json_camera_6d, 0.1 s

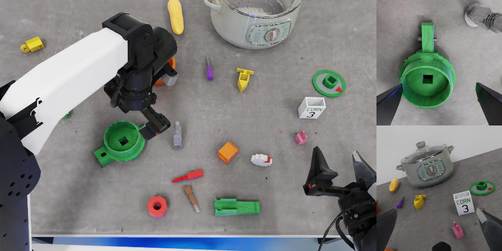R 279 56 587, -6 -81 59, 93 16 32, 88. L -111 -6 679, -11 52 85, 64 69 -34, 82. Camera 706, 2 -46 -89
{"right": {"position": [0.279, 0.056, 0.587], "rotation": [0.351, -0.570, -0.743, 0.934, 0.160, 0.319], "gripper": 0.088}, "left": {"position": [-0.111, -0.006, 0.679], "rotation": [0.759, -0.507, 0.409, 0.642, 0.685, -0.343], "gripper": 0.082}}

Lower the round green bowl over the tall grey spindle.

{"right": {"position": [0.279, 0.056, 0.587], "rotation": [0.351, -0.570, -0.743, 0.934, 0.159, 0.319], "gripper": 0.088}, "left": {"position": [-0.126, -0.005, 0.682], "rotation": [0.762, -0.465, 0.451, 0.629, 0.697, -0.345], "gripper": 0.088}}
